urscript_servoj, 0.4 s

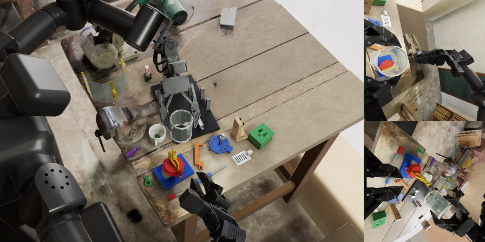R joints -62 -84 85 -93 -27 -45 43, 390 -243 140, 20 84 -51, 83 14 55, 19. L joints -90 32 -82 -99 59 35 -49, 411 -110 229, -22 -74 -63, -96 26 2, 68. Camera 103 -640 1211, 27 47 -84, 87 -49 0
servoj([-1.0804, -1.4671, 1.4759, -1.6300, -0.4767, -0.7781, 0.7434]) # right
rq_move(208) # right
servoj([-1.5773, 0.5638, -1.4377, -1.7326, 1.0267, 0.6176, -0.8610]) # left
rq_move(86) # left

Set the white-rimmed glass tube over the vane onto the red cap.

rq_move(207) # right
servoj([-1.5879, 0.4625, -1.4481, -1.6497, 0.9323, 0.5177, -1.0530]) # left
rq_move(187) # left
